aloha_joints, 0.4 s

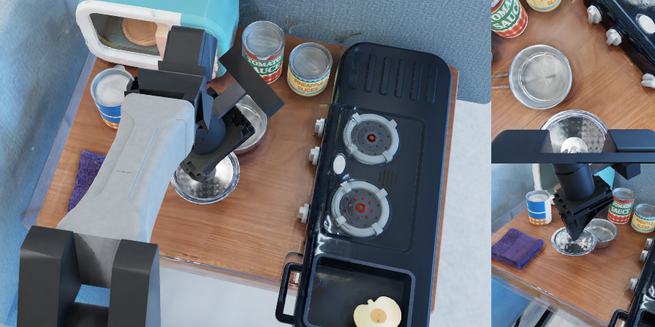R joints 4 93 66 -47 13 42, 312 10 82, 27 -21 -94, -64 -77 -1, 13. Camera 8 -120 859, 38 9 -92, 22 -98 0
[0.065, 1.623, 1.144, -0.826, 0.230, 0.732, 0.17]

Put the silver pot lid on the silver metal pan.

[0.025, 1.954, 1.615, -0.984, 0.223, 0.692, 0.00]
